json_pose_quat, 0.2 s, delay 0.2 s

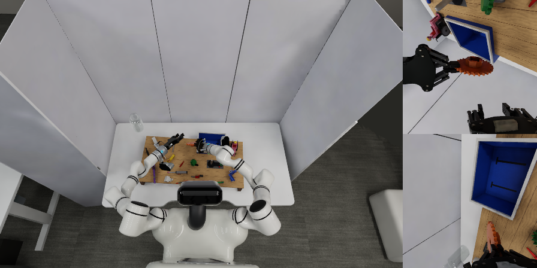R 477 13 227, 51 44 -74, -79 -9 -60, 6. L 527 116 243, 76 -60 -23, 32 67 -67, 43. Camera -162 13 1510, 48 -2 -87, -1 -100 2
{"right": {"position": [0.477, 0.013, 0.227], "rotation": [0.356, -0.734, 0.574, -0.071], "gripper": 0.006}, "left": {"position": [0.527, 0.116, 0.243], "rotation": [0.468, -0.039, 0.784, -0.407], "gripper": 0.043}}

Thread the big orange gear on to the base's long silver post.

{"right": {"position": [0.450, -0.025, 0.264], "rotation": [0.315, -0.679, 0.663, 0.022], "gripper": 0.000}, "left": {"position": [0.484, 0.080, 0.258], "rotation": [0.394, -0.116, 0.765, -0.496], "gripper": 0.044}}
